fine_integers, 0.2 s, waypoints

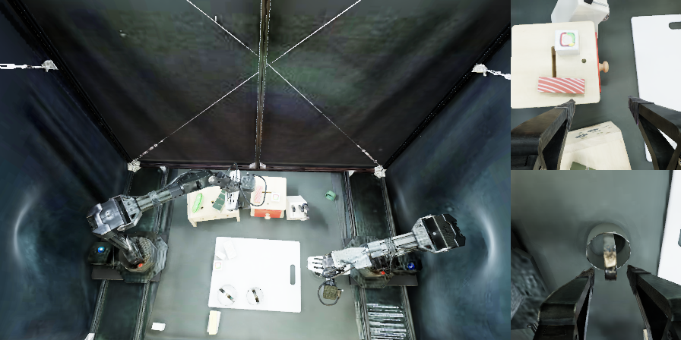R -36 -264 73, 0 0 -100, 10 99 0, 33. L 192 32 203, -5 -63 -78, -100 7 1, 53. Camera -210 16 1240, 46 -1 -89, 2 -100 2
-3647,-26412,7344,1632,31354,-16,3259,19214,3215,20252,17569,-18758,6077,5336

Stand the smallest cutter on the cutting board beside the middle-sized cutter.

-3659,-26421,7345,1646,31358,-23,3174,19218,3323,20460,17568,-18750,6110,5400
